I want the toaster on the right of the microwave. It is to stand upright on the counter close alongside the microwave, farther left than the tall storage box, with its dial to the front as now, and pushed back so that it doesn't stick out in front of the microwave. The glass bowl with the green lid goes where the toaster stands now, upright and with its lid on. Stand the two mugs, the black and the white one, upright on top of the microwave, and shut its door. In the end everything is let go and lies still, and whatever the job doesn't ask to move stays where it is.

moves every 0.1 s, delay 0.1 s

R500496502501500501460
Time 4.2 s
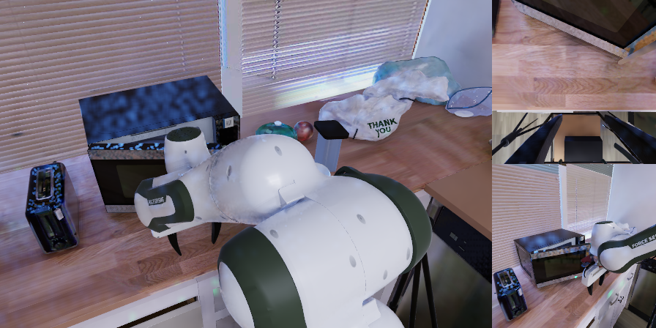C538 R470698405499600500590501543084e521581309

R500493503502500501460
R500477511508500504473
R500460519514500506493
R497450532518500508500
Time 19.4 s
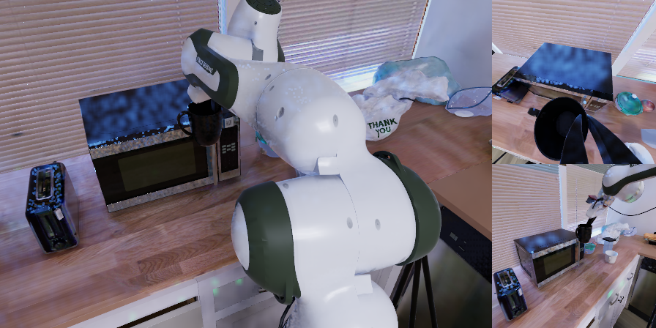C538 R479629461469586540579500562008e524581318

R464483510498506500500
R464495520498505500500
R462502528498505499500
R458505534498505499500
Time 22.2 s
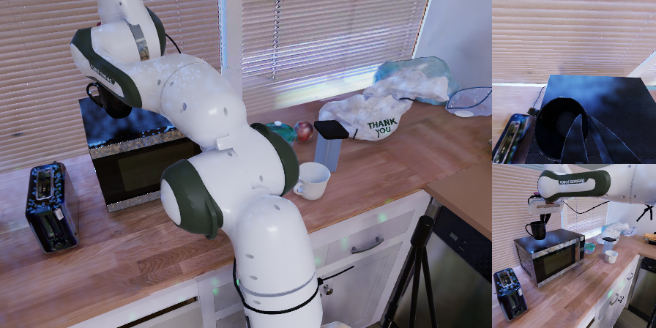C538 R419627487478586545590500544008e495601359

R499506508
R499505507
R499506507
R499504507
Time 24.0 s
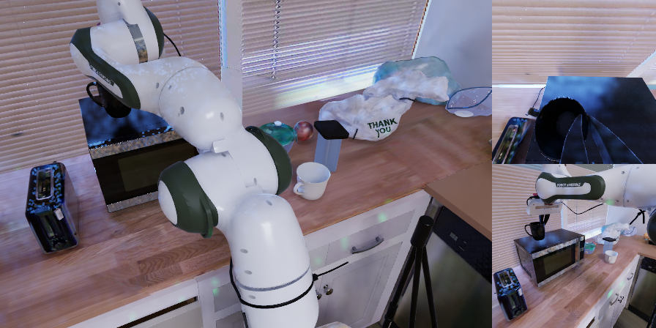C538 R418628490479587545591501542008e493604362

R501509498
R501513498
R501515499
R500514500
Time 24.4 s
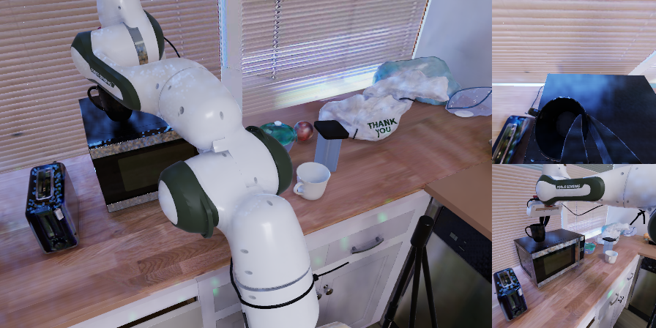C538 R418632490479588543590500543008e494604362

R501512500
R501506500
R501503499
R501503499501501501535
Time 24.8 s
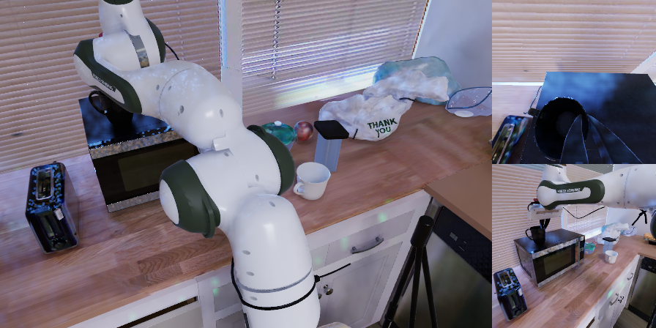C538 R418635490479587544590500543008e494603361

R501503499501501500535
R501503500501501500524
R501504500500501500505
R501505500
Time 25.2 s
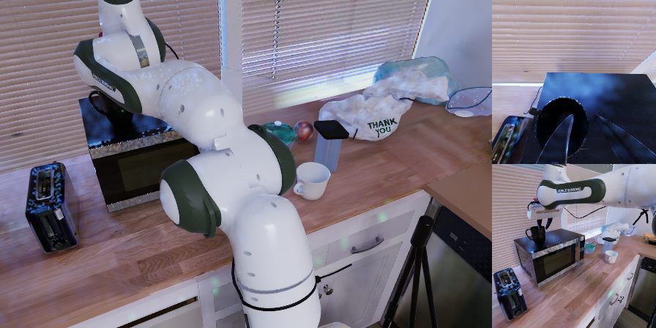C538 R418634489479587544591501542041e495602360

R501504500
R501502501
R502497499
R502493498
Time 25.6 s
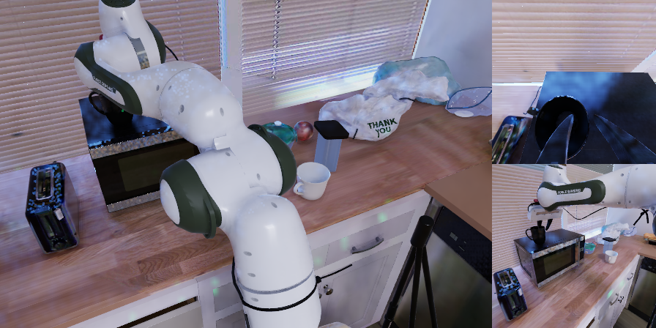C538 R418636489479587544591501542041e495602360

R505479491
R507466484
R502464472498500499508
R496467462495501498508
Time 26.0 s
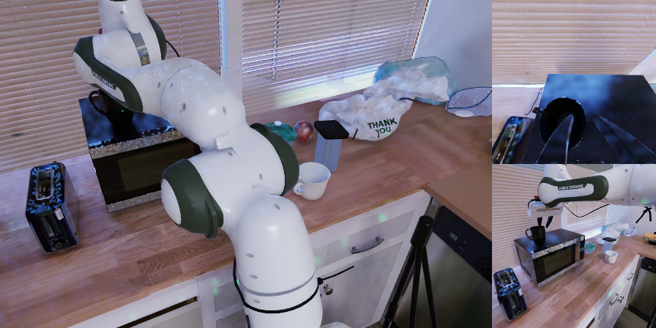C538 R419630488478586546591501542044e496601358

R492478466495501497500
R483491466494501497500
R477502466493501496500
R473508466492501496500
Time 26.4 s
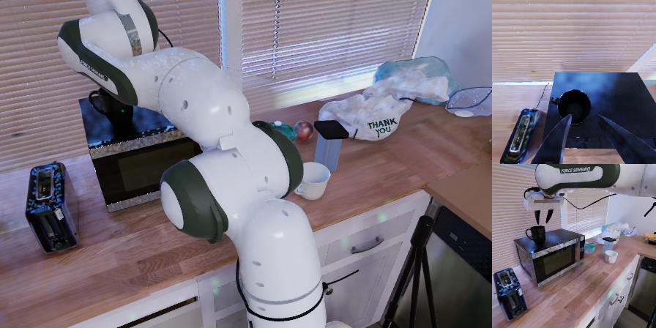C538 R417622477480588542591501541049e496597354

R470508464492502496500
R470506463492502496500
R470504464492502496500
R469503464491502496500
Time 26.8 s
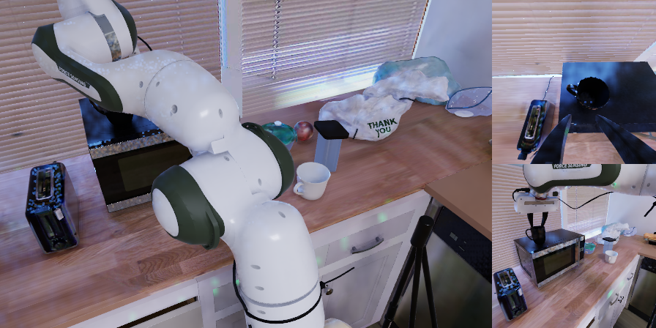C538 R409625465484592536592501539049e493597352

R468504466491502496500
R467505468492502496500
R466510470492501497500
R466515469492501497500
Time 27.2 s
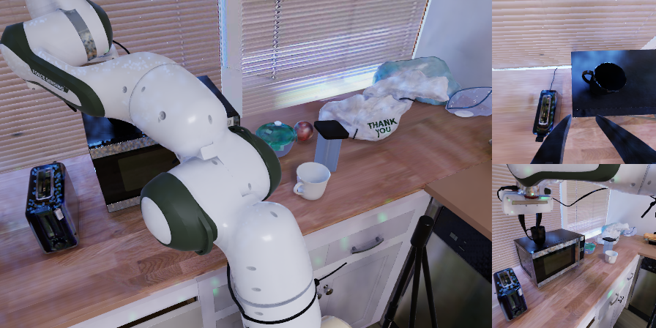C538 R401626453488595529593501537049e489598351

R469517470492501497500
R471521471492500496500
R473525471492500496500
R474527471492500497500
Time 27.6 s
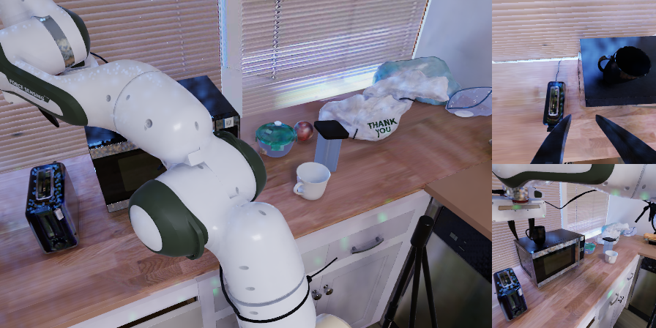C538 R393631443491597522593501536049e484601351

R475530470491500497500
R476531468491499497500
R477533466490499497500
R476533464490499497500
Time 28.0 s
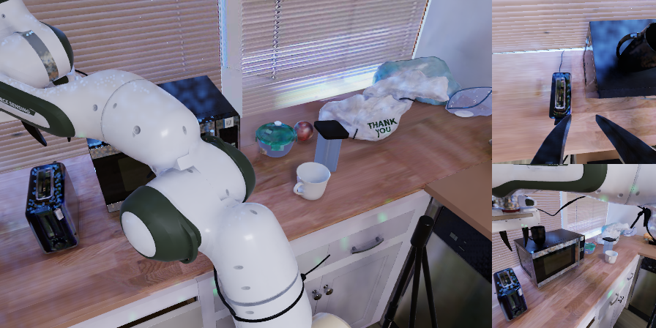C538 R386640435494599516594500535049e481603350

R476533463489499497500
R476533463489499498500
R477535464489499498500
R479535467489499499500
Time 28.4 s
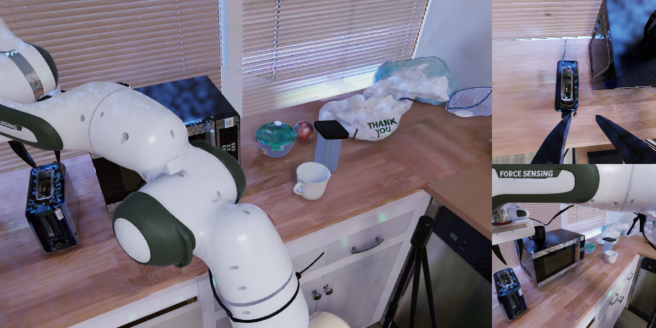C538 R381649426498599510593498535049e478604350

R482532471490500500500
R484526476491500501500
R486522483493500502500
R488519487494499502500
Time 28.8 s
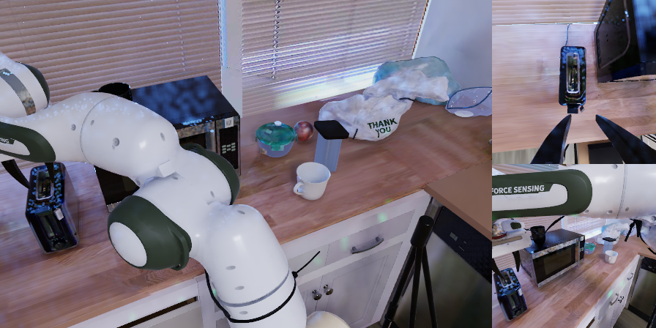C538 R378658419502600505593497535049e476606349

R489518490494499503500
R489516490494500503500
R489514491495500503500
R490512492495500503500
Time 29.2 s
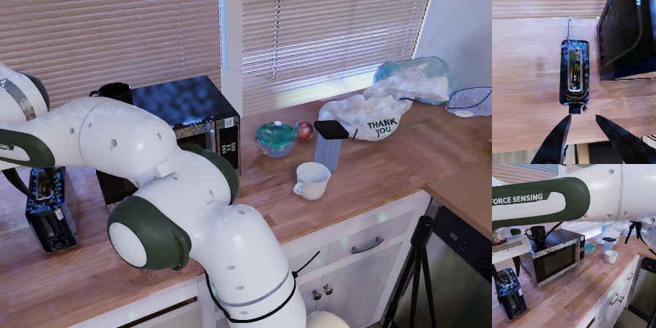C538 R377663418502600504593497536049e476606349

R490512493495500503500
R491512493495500503500
R491510493495500503500
R491507494495500503500
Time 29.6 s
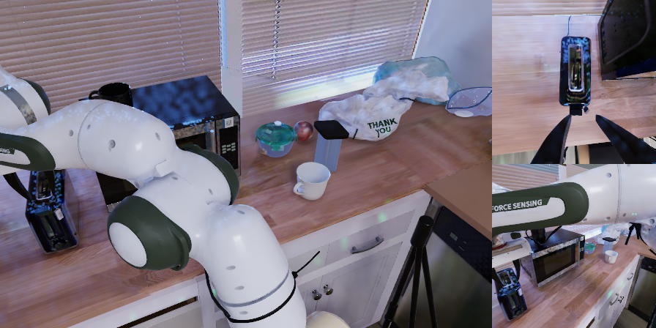C538 R377666417503600503593496536049e476606349

R492504494495500503500
R491502494496500503500
R491502494496500504500
R491502494496500504500
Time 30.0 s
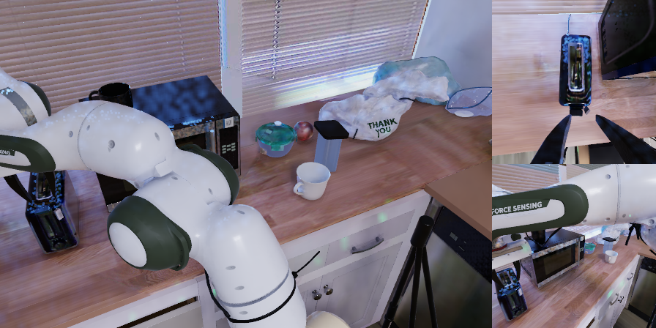C538 R377667417502600503593497536049e476606349

R493502496496500503500
R497502498497500501500
R498502501
R499501502
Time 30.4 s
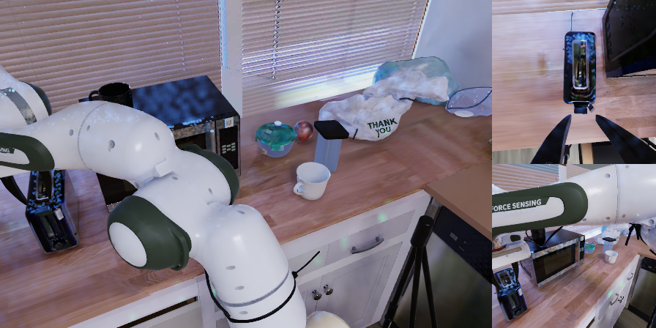C538 R375667415500600500594500535049e476606349

R499500502
R499499502
R499498501
hold
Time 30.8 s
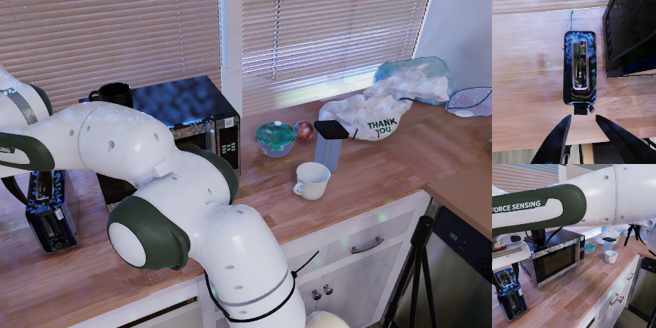C538 R375668416500600499594501535049e476606350

hold
hold
hold
hold
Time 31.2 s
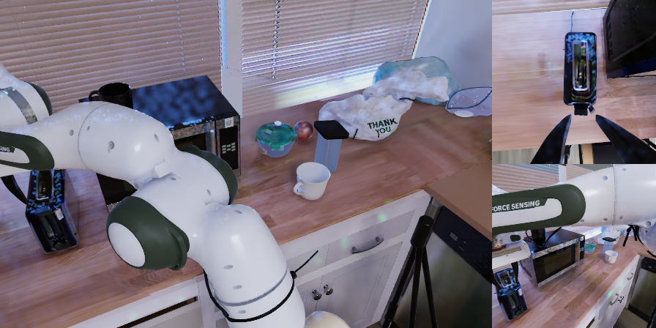C538 R375667416500600499594501535049e475607350

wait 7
R500504500
R499508500
R498515499
R498522499
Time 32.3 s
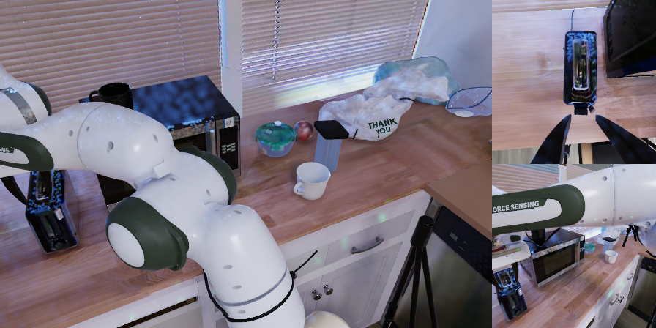C538 R375668415500600499593500536049e475607350

R498524499
R498524500
R499520500
R500515500
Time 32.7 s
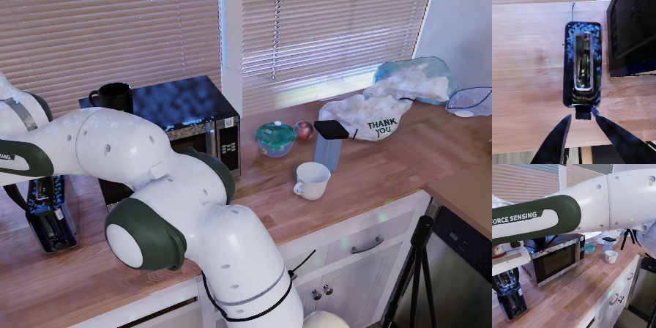C538 R374674415501600498593500536049e474608351

R500509500
R500505500
R500503500502501502471
R500502500502501502471
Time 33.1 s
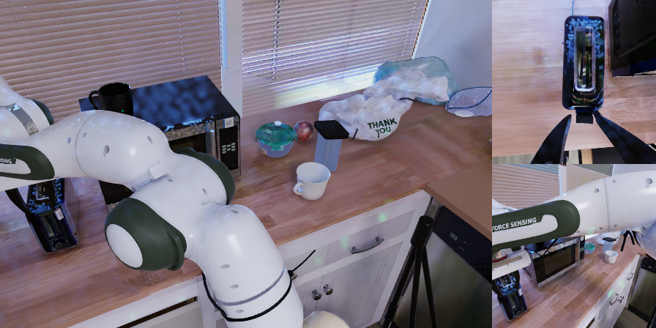C538 R374677415501600498593500536042e474608351

R501502500502501502485
R502500500502501502489e505493497
R502500500502501502489
R502500500502501502489
R502490500
R502480500
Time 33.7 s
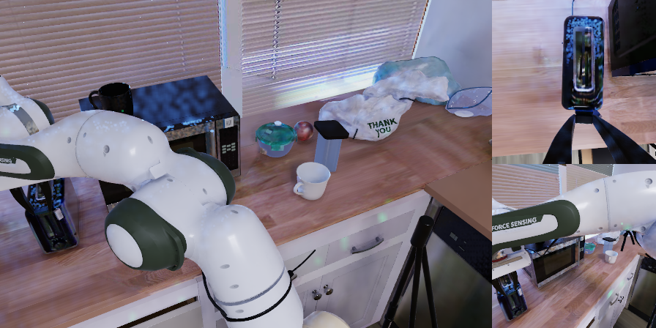C538 R374677415501600498593500536032e474608351

R502474500
R502469499
R503471495
R504474491
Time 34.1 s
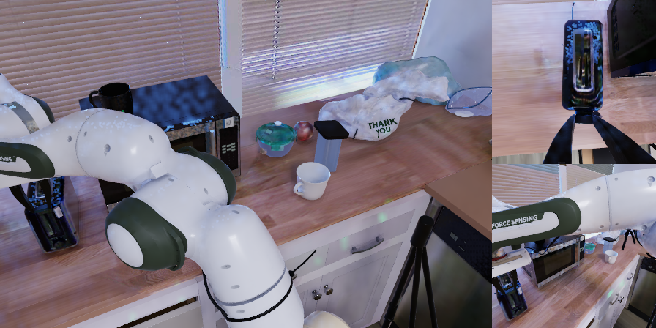C538 R374675416500600499593500536032e475607350

R509480476
R513484462500502500490
R514486459
R516487451501503500490
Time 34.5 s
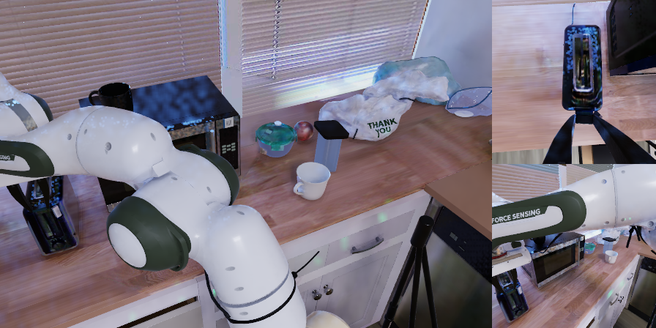C538 R375673412500600499593500536032e477605348

R517488447501504501490
R517489444501504501490
R518490442501504502490
R518491441501504502490
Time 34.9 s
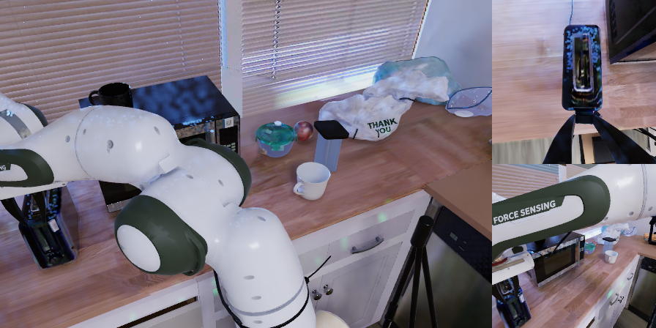C538 R378672400501600498594499534032e482597342

R518491443501504502490
R519491443501503501490
R519491443501503501490
R519491445502503501490
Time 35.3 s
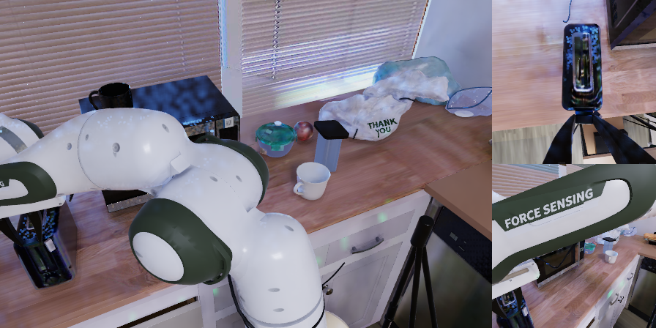C538 R382673386501600498595500532032e489591335

R519491445502502502490
R519490447502502502490
R518489452502502502490
R514489464502502502490
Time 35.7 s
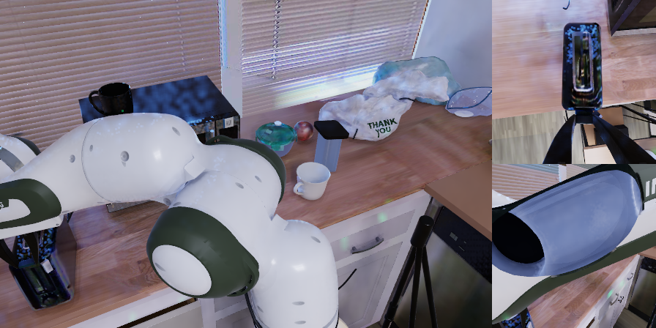C538 R386673372502600498595499532032e495587329

R512489471502502502490
R510490475502502502490
R508494479502502502490
R506497481502502502490
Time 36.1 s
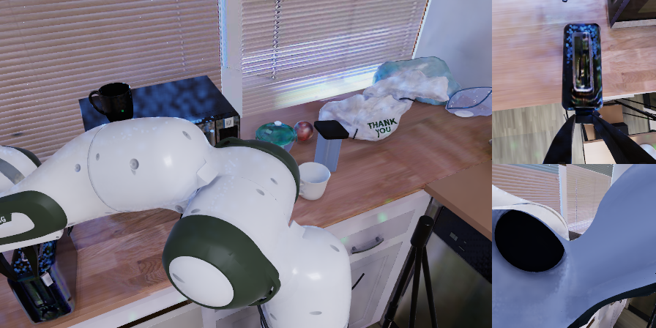C538 R389673365502600498595499531032e499585325

R506498482502502502490
R505497484
R505498484
R505499483
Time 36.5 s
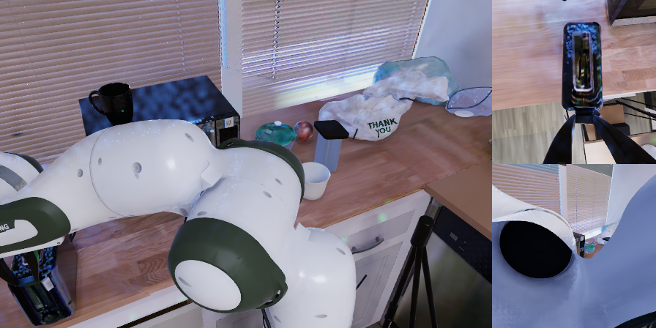C538 R389674363501600499595500531032e501584324

R505500482
R506501482
R505500483
R505498485
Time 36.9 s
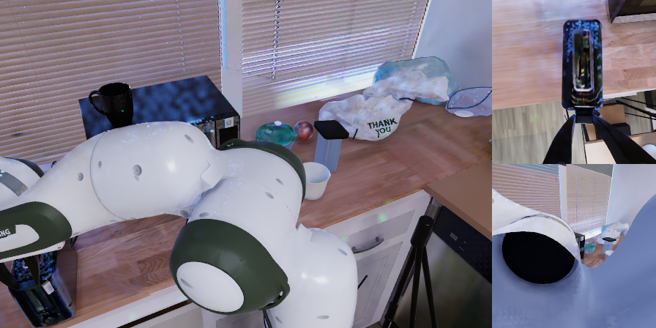C538 R390676362500600499595500531032e501584323

R504496486
R504495487501501501518
R504494488501501501518
R504495489501501501511
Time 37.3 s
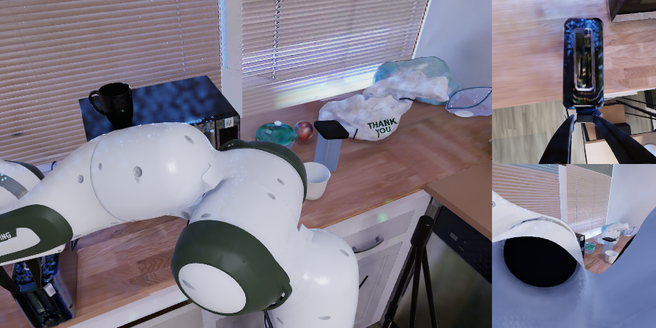C538 R390676360500600499595500531043e502584323

R505499495
R504503501
R502506504
R499505505
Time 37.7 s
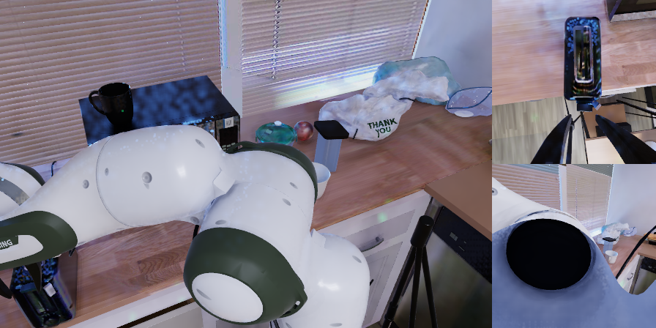C538 R391674357499600500595501530049e504583320

R497504506
R496502505
R496502503
R496502502
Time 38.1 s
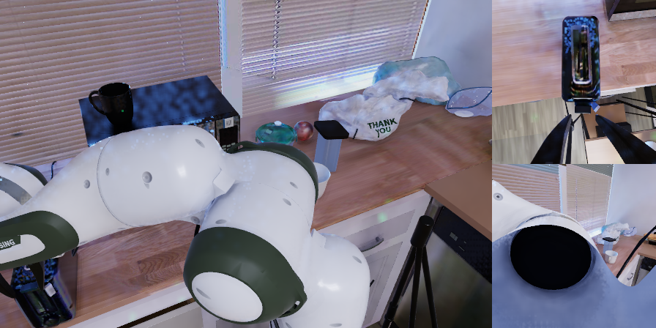C538 R392675358499600500596501529049e505583321

R496501501
R497500501
R497499501
R498498501
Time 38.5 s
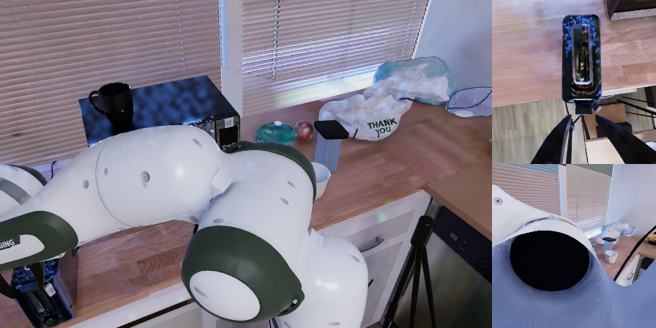C538 R391676358499600500596501529049e504583321

R498498501
hold
hold
hold
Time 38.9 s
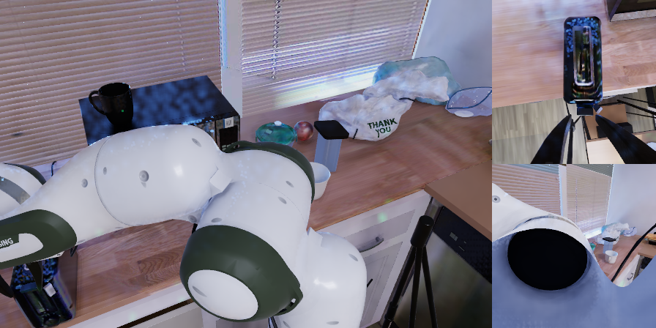C538 R391675358499600500596501529049e504583321

hold
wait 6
R501496500
R501493500
R502478500
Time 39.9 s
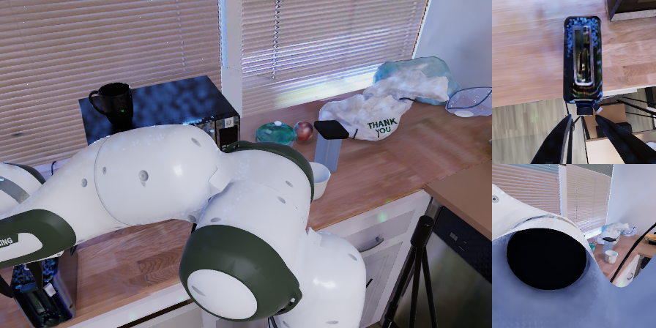C538 R391675358499600500595501530049e504583321

R504464500
R515461508500500500493
R526463515500500501493
R526474514
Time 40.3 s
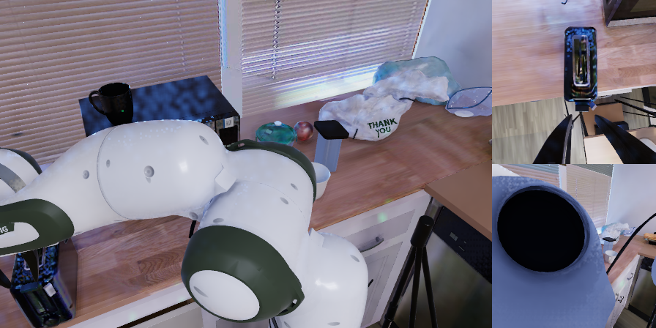C538 R392667360501600500595500530044e505583321

R532486517
R535495519
R540501521
R545502523
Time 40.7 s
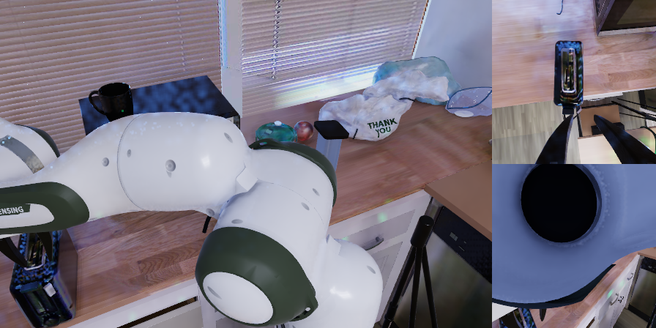C538 R399662367501600501595499531042e509582319

R546501523
R546500522
R546501521
R546502520500501502500
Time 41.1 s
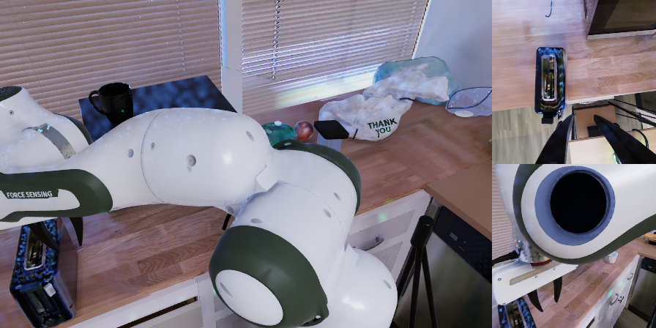C538 R411662377501600500595499531042e514581318

R545503519
R545504518502502503500
R545505518504503503500
R545505518505503503500
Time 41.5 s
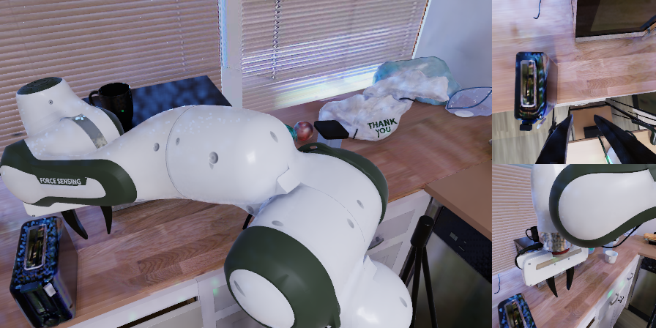C538 R423662385502600499595498530042e519581315

R546506519507503503500
R548507521508503503500
R549507522509503502500
R550507523509502502500
